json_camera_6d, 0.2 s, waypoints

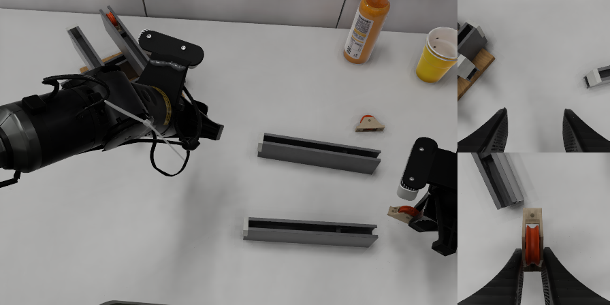R 272 93 620, -23 44 87, 45 -74 49, 13. L -61 -53 623, 23 -5 97, 92 34 -20, 42. Camera 687, 0 -47 -88
{"right": {"position": [0.272, 0.093, 0.620], "rotation": [-0.862, -0.506, 0.025, 0.451, -0.744, 0.493], "gripper": 0.013}, "left": {"position": [-0.061, -0.053, 0.623], "rotation": [0.320, -0.939, -0.129, 0.918, 0.341, -0.201], "gripper": 0.042}}

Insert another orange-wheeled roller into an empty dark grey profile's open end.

{"right": {"position": [0.277, 0.111, 0.622], "rotation": [-0.883, -0.470, -0.009, 0.398, -0.757, 0.518], "gripper": 0.000}, "left": {"position": [-0.024, -0.028, 0.607], "rotation": [0.472, -0.861, -0.190, 0.806, 0.509, -0.303], "gripper": 0.042}}
